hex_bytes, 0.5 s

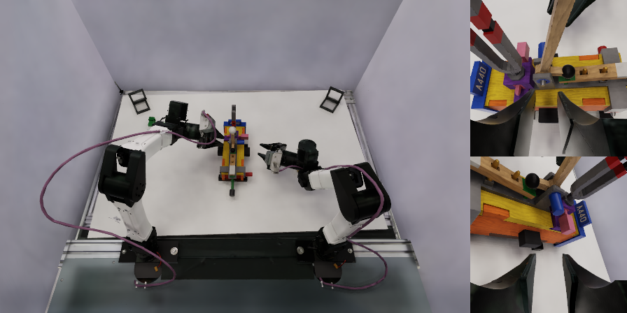R 94 846 534, -90 15 40, 18 -71 68, 32. L -60 816 560, 96 29 3, -1 15 -99, 28. Camera 961, -1 86 51, 100 1 0

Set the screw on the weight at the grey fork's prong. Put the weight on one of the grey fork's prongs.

7257A860360560AB1CA7264A6C3548ACB63D56EB1E
